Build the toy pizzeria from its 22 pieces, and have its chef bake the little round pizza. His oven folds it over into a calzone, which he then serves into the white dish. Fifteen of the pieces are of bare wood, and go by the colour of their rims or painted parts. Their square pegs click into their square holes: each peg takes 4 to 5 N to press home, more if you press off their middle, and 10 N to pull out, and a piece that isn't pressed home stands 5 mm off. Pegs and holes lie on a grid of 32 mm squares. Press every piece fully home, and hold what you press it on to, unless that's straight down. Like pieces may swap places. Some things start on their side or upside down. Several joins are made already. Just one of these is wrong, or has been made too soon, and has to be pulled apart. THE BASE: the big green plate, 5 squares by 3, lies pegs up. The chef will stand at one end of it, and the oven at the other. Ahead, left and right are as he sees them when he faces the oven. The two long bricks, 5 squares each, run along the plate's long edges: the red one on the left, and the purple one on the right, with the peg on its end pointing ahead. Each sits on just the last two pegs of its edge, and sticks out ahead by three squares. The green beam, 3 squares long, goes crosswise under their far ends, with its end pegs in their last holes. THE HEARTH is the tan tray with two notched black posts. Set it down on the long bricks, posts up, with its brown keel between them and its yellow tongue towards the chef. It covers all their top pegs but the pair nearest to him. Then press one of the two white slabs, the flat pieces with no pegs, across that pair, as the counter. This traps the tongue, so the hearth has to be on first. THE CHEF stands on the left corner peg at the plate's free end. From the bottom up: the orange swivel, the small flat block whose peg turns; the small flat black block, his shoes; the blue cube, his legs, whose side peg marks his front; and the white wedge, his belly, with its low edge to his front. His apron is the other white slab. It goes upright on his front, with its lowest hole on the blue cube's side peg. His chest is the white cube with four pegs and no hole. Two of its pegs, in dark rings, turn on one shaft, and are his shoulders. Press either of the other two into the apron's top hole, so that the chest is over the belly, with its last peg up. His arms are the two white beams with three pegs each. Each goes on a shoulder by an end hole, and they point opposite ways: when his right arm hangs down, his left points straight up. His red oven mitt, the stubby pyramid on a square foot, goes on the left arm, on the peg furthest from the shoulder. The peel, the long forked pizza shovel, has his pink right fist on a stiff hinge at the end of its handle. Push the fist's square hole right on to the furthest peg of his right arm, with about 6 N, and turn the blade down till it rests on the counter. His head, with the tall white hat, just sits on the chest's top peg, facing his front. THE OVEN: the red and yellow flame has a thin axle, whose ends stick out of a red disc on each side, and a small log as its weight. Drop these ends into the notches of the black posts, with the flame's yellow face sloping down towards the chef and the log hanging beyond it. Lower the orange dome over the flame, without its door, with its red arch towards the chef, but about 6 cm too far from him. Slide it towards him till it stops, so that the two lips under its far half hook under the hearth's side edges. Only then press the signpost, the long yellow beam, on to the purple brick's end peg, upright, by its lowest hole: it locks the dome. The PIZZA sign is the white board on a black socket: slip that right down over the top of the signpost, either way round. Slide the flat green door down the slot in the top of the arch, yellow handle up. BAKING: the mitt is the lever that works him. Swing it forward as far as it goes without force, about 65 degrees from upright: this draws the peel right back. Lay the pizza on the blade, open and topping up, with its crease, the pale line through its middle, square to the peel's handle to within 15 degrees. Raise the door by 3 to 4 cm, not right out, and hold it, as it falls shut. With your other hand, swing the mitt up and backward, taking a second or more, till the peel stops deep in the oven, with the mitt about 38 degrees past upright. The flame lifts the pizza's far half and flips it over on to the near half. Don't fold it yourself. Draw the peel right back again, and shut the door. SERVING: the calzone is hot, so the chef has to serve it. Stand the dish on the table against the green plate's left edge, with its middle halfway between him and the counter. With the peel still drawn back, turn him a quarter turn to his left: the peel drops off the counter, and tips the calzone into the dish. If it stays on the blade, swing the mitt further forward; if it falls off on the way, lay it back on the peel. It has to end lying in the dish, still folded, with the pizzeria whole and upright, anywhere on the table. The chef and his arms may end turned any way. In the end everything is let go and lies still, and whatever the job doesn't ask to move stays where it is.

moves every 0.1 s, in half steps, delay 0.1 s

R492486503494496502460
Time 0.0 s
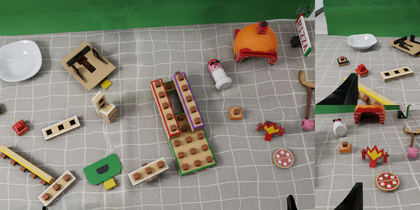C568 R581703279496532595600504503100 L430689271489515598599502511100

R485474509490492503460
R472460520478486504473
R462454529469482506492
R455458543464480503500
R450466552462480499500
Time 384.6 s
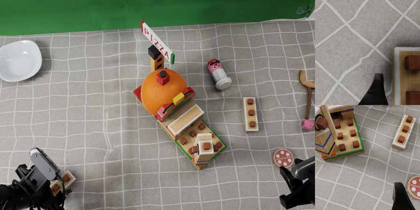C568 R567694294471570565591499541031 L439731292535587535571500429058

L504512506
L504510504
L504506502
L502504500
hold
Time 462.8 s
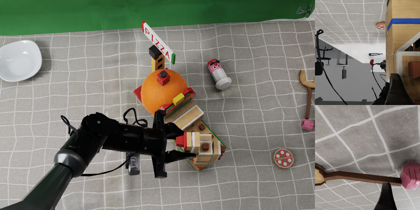C568 R603724330454587518466502406052 L517700305588548500501500600031

R496516494
R496514494
R498510494
R498510494
R498510494
R498510494
R498510494
R498508494
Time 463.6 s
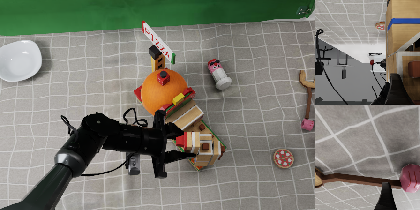C568 R602725330454587517467501406052 L517700305588548500501500600031

R500506496
R500504498
R502504498
R502502498
R502502498
R502502498
R502502498
R502502496
hold
R503492492
R505482488
R501488490
R496494494
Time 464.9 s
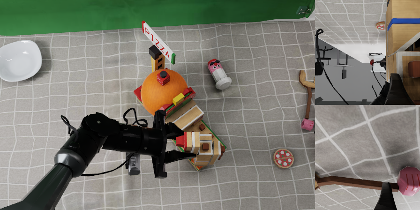C568 R602726329454587516468501405052 L517700305588548500501500600031

R494500496
R494504500
hold
hold
hold
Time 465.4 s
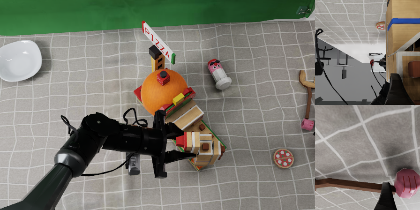C568 R602727328454588516468500405052 L517700305588548500501500600031

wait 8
R494508502
R490514505
R490516505
R492516505
R494520504
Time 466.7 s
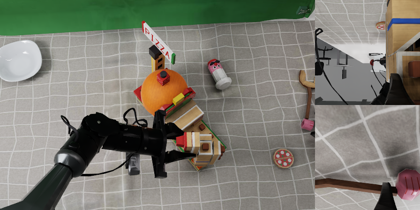C568 R600728329455588517468502405052 L518700305588548500501500600031

R494522504498502504500
R492524503
R492524501
R492524501
R496518500
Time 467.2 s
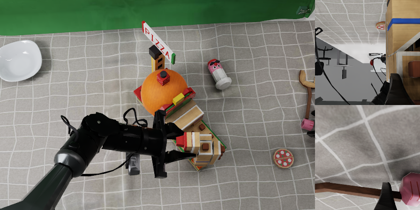C568 R599730330454587517468502405052 L518700305588548500501500600031

R498514500
R498512498
R498512498
R498510498
R498510498
R498510498
R498510498
R498510498
R500508498
R500506498
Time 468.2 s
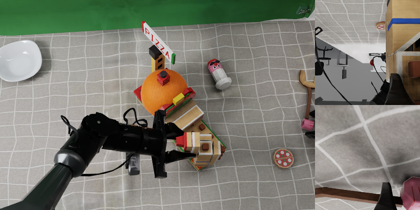C568 R599732330454587517467501405052 L518700305588548500501500600031

hold
hold
hold
R500502500500500500460
R500502500500500500460
R500500500500500500475
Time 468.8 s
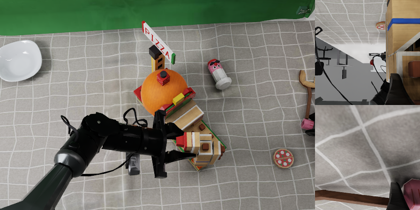C568 R598732330454587516467500405027 L518700305588548500501500600031

R500500500500500500487
R500500500500500500487
R500500500500500500487
R500492500
R500486500
R500468500
R500452500
R500456500
R504466500
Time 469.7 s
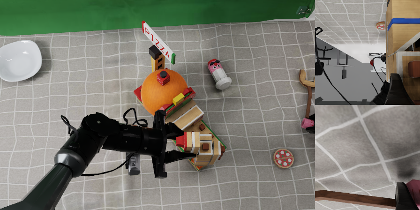C568 R598730330453587516467500405027 L518700305588548500501500600031

R504480500
R504484500
R504484500
R504484500
R506484500
R504488500
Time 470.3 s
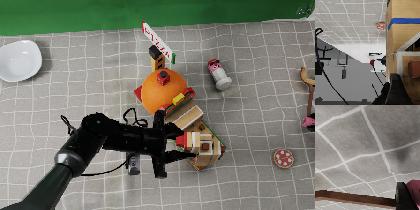C568 R598727330453587516467500405027 L518700305588548500501500600031

R502492500
R502496500
R502496500
R502496500
R500496500
R500496500
R502496500
R502496500
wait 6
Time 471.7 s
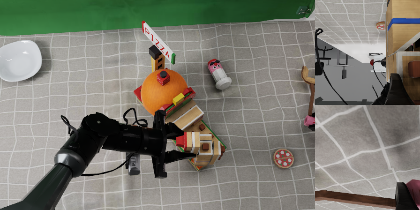C568 R598726330453587516468500405027 L518700305588548500501500600031

hold
R476496498502496500490
R454492497504492498490
R430490491506488498490
R419492488508488499490
R417492486508490499490
R417492484508490501490
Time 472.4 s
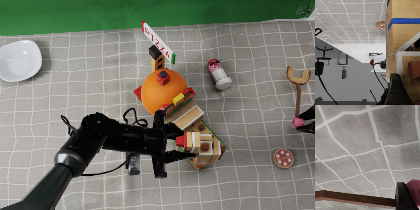C568 R586723327454587515476504403027 L518700305588548500501500600031

R417494480508490501490
R418494476510490501490
R418494472510488501490
R420496468510488501490
R422496464510488501490
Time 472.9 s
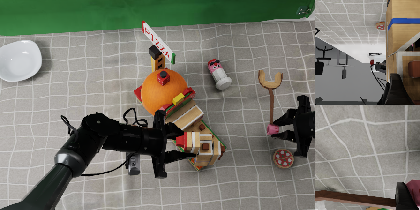C568 R568721321453587515486509401027 L518700305588548500501500600031

R448500476508492501490
R452500472508492501490
R446500464508490499490
R437500455508490499490
R452500468506492500490
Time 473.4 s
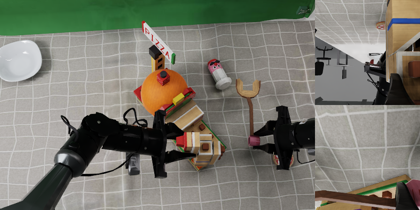C568 R556720313452587515495514401027 L518700305588548500501500600031

R462502471506496502490
R466504473506496502490
R468504474506496500490
R472504478504496500490
R479504484
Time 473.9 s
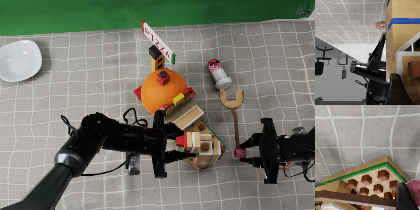C568 R549719307451586515500517401027 L518700305588548500501500600031

R480504493
R482506497
R482506501
R482506501
R482504501
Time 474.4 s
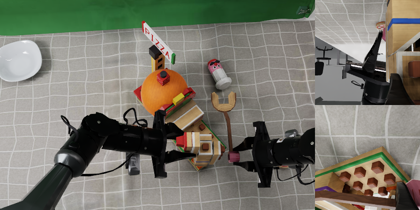C568 R545719305451586514502518402027 L518700305588548500501500600031

R482504501
R488504503
R494504504
R498504506
R500504506
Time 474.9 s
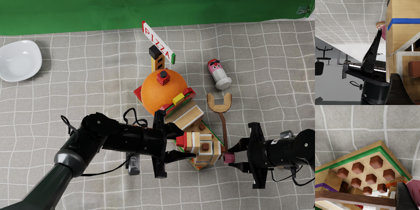C568 R543719305451586514501517401027 L518700305588548500501500600031

R500504504
R500504506
R500504506
R500504504
R500504504
R500504506
R500504506
R500504506
R500504504
R498504506
R496506504502502500490
R494504504
R492506503500500498490
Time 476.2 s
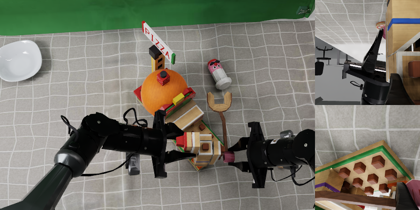C568 R542719306451586515501518402027 L518700305588548500501500600031

R496506502
R498506502
R502506504
R502506504
R502506504
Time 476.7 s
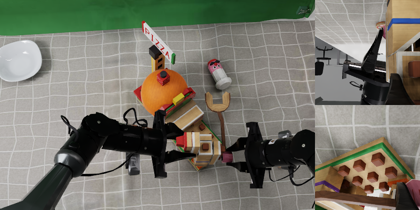C568 R541719306451586515501518402027 L518700305588548500501500600031

R502506504
R502506504
R500506502
R500506502
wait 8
R498500500
R496500500
R494500500
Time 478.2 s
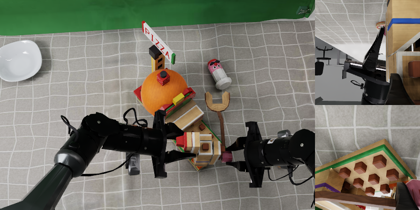C568 R541720306451586515501518402026 L518700305588548500501500600031

R492500499
R492500497498498500490 L500500498
R490498493 L502498498
R494498494
R496498496
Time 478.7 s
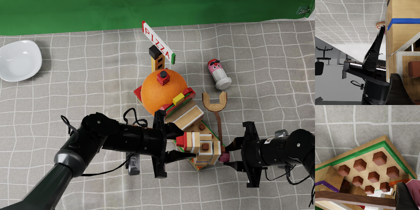C568 R540720306452586515501518402026 L518700305588548500501500600031

R502500498 L498500502
R506500500
R504500500
hold
hold
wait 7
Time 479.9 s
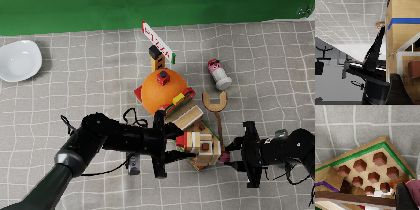C568 R540720306452586515502518402026 L518700305588548500501500600031

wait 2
R498500500
R494500500
R492500499
R490500501
R484498499 L504498496
R478498496 L508494495500502498490
R480496497498502502490 L509492493
R480496497 L513490491500502496490
R478494494498498504490 L515488487500504496490
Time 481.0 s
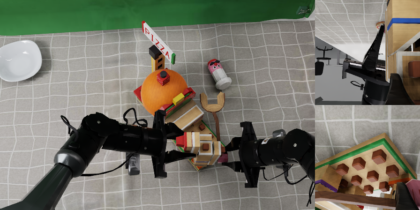C568 R539720306452587514502517402027 L517699305588548500501500600031

R477492492498498506490 L519486485498504494490
R477492492498498506490 L521484484498506494490
R477492492498498506490 L523484482498506494490
R477492492498500506490 L523484482498506494490
R478492492498500506490 L521484484498506494490
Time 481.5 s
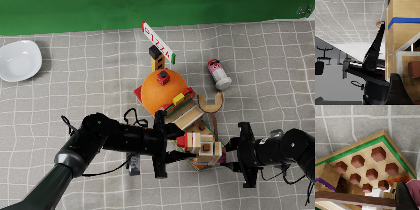C568 R538720305452587514503517402027 L518699305588548499501500600031

R480492493498500506490 L521484484498506494490
R480492493498500506490 L521484484498506494490
R488494497498502504490 L513490491500504496490
R494496500 L506494494500502498490
R496496500500504502490 L504496496
R500498502 L500498500500500500490
R506500504 L496500502
R510500505500504500490 L494502506500498500490
R510500503 L494502504
R512500503 L494502504
R506500502 L494502504
R500500502 L494502504
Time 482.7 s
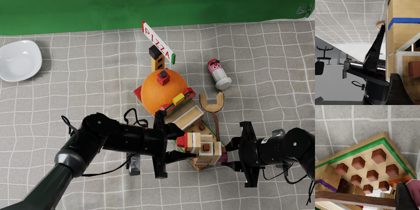C568 R539720306452587513503517401026 L518699305588548499501500600031

L494502504
L496502504
L496502504
L496502502
hold
R492498497 L502498496
R484496495498502502490 L509494493500502498490
R482496493498500504490 L511490491
R481494491 L515488487500504496490
R478492492500496506490 L519486485498506496490
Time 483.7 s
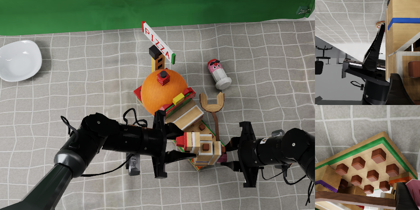C568 R538720305452587513501516401026 L518699305588547500500500600031

R478492492500498506490 L523484482498506494490
R477490490500496506490 L526480480498508494490
R473488490499496508490 L528480478501508492490
R475490490499496508490 L528480478501508492490
R475490490500496506490 L528480478499508492490
R475488490498498502490 L528480478498508494490
R475488490498498498490 L528480478498508494490
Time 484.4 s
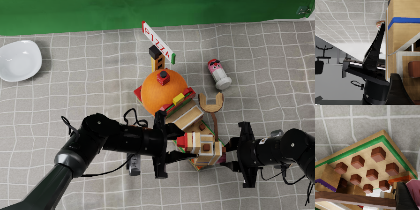C568 R538720305452587514502516401026 L518699305588547500500500600031

R475488490498498504490 L528480478499508492490
R475490488499494510490 L528480478499508492490
R475490488501492516490 L528480478501508492490
R475490488501492520490 L528480478498508494490
R475490490499494512490 L526480478498508494490
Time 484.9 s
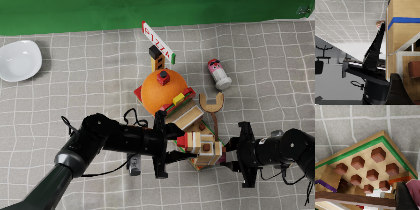C568 R538720305451586514501517401027 L518699305588547500500500600031

R475488490498496504490 L526480478499508492490
R484490493498498500490 L517486485500506496490
R490494495500500500490 L509492491500504498490
R494496498 L506494494500502498490
R500496498500500500490 L502496498500502500490
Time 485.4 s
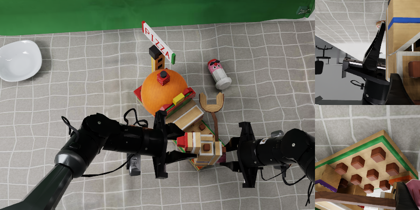C568 R538720306451586514501516401026 L518699305588547500500500600031

R506498500 L498500500500500500490
R510498503502500498490 L494502504500498502490
R510498501 L494502504
R510500499 L496502502
R512500499 L496502502
R508500499 L496502502
R502500498 L496502502
L496502502
L496500502
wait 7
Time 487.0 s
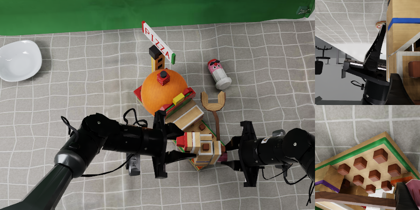C568 R538720306452586515500517401026 L518700305588548500500500600031

R494498496500498500490 L504496496500502498490
R486496495498494502490 L511494493
R482494495498494504490 L515490489500506496490
R478492494498494504490 L517486487500506494490
R477492492498494506490 L521484484500506494490
R475490492498494506490 L526482480501508492490
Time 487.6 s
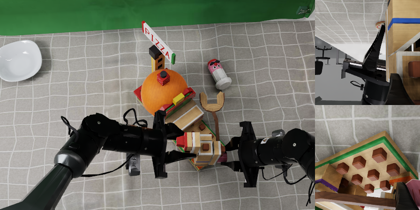C568 R538720306452586514502517402026 L518699305588548500500500600031

R473490492495496508490 L528480480499508492490
R473490492495496508490 L530478478499508492490
R475488492495496508490 L528480480499508492490
R475488492495496508490 L528480480499508492490
R475490492495500508490 L528480480499508492490
R475488492497502508490 L528480480499508492490
R475488492495496508490 L528480480499508492490
R475488492496490506490 L528480480501508492490
R474488494497492510490 L525480482501508492490
R472488494497496514490 L523482484501508492490
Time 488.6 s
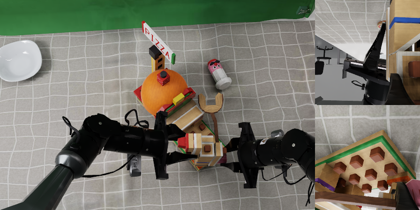C568 R538720305452587513504517402026 L518699304588548499501500600031

R472488494497498508490 L521482486499506492490
R470488494496502502490 L521482486499506492490
R470488494496502504490 L521482486499506492490
R470488494495500508490 L521482486499506492490
R478490498497498510490 L513488491500504494490
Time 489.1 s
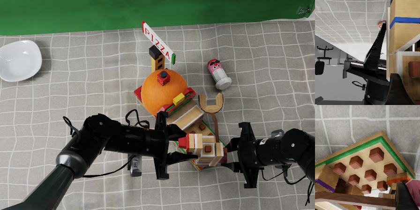C568 R538720305453587513503517401026 L519699304588548499501500600031

R482492501499498508490 L506490494500502496490
R486494501500500506490 L502494498
R488494503498502506490 L498498500500500498490
R492496503498504506490 L494500504
R494498506500504504490 L491502507500498500490
R496498506 L487506509500496502490
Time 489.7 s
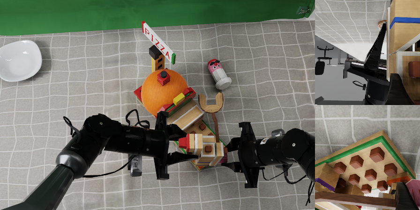C568 R539720305453587513504517402026 L519699304588548499501500600031

R497498508 L485506511
R496498506 L485504511
R496498504 L485504511
R494498504 L487504511
R494498504 L487504511
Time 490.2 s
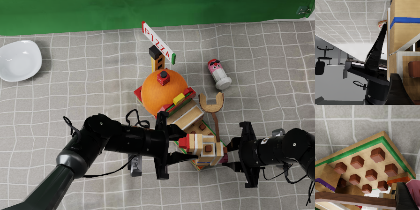C568 R539720305453587513504518402026 L519699304588548499501500600031

R494498504 L485504511
R494498504 L487504511
R494498504 L485504511
R494500504 L485506509
R496500504 L487504509
R496500504 L487504509
L487504509
L487504509
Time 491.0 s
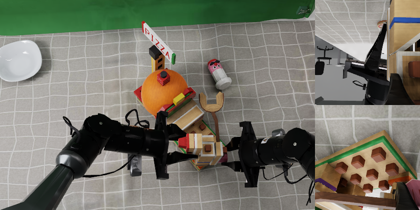C568 R539720306452586514503517402026 L519699305588548499501500600031

L487504509
L487504507
L489504507
L492504505
L494504504
L494504504
L494504504
L494504504
L494504504
L494504504
L496504502
L496504500
L498502502
hold
hold
hold
L498502502
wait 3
R502500500500502498519
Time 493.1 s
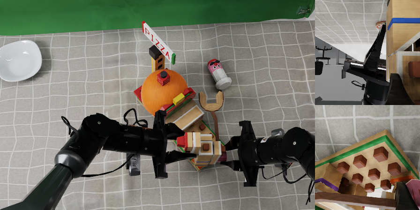C568 R538720306451586514502517401026 L518699305588548500500500600031

R502500500500502498519
R500498500500500500512
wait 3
R510482497
R521464493
R534446478504496498500
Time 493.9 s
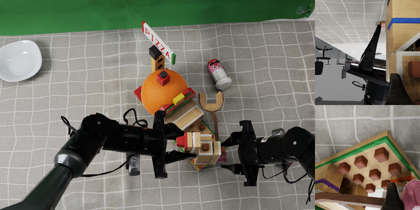C568 R539718306451586514502517401044 L518699305588548500500500600031

R543434465508492499500
R548440449516482495500 L498502500494498500490
R549450437523474492500 L500502500488496501490
R534474448519476493500 L500502500488496501490
R529484458519474491500 L500500500482492499490
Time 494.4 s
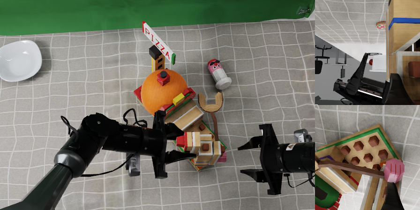C568 R548706299452586520513529405044 L518699305588548499499504600031

R527486464523472490500 L500502500476488498490
R524486468529468488500 L500502500468484498490
R522488474531466486500 L500502498466482498490
R519492483531466484500 L500502498464480495490
R517492491531466484500 L500504498462480493490
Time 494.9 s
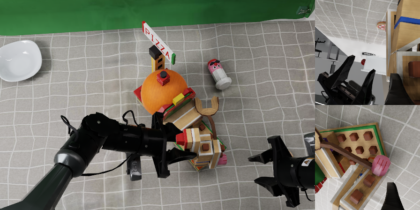C568 R552703294454585525531542415044 L518699305588547499491518598031

R516494495531466482500 L500504498462480493490
R516494497534466480500 L500504498463480491490
R518492499534468480500 L500504498463478491490
R518492499534468480500 L500504496463476489490
R518492499534468480500 L500504496463476489490
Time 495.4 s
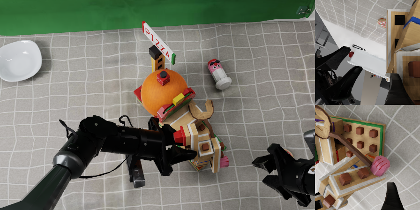C568 R555701294456584533557554438044 L517700305590543501479542588031

R518494499532468478500 L500504496465476489490
R518492499532468476500 L500504496465474489490
R518492499532468476500 L502504496467474488490
R518492499532468476500 L502504496467476488490
R518492499532470476500 L500504496467476486490
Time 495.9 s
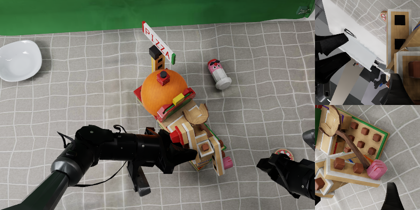C568 R558700294459582540574556462044 L517700304593537506471561574031

R518492499532470474500 L500502498471480488490
R518492501532470474500 L500502498477484490490
R518492499532470472500 L502502498484490495490
R518492499532470472500 L502502498490494497490
R518492499530470472500 L502502498494496498490
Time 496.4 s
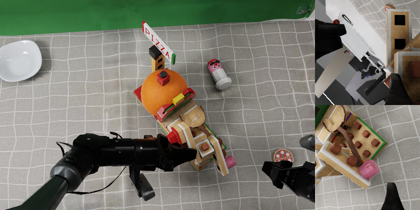C568 R561698294463578550588546494044 L517700304594532510469572562031

R518492499530470470500 L502502498494496500490
R518492499530472470500 L502502498494496500490
R518492499530472468500
R518490499528472468500
R518490499528474468500
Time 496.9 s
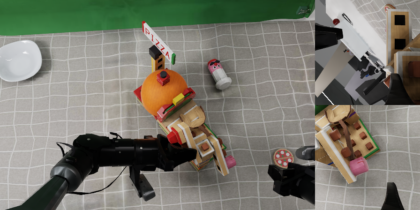C568 R563696294466575556594529518044 L517700304594532510469573561031

R518490499526474468500
R518492499526474468500
R514494499522480474500
R512494499520484477500
R508496499513492487500
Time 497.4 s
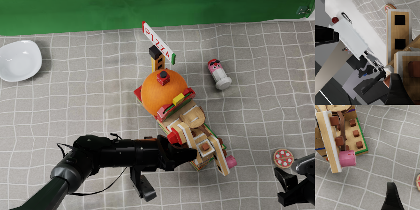C568 R566695293470572562593506537044 L517700304594532511468574559031

R506498498509496493500
R504500498
hold
hold
hold
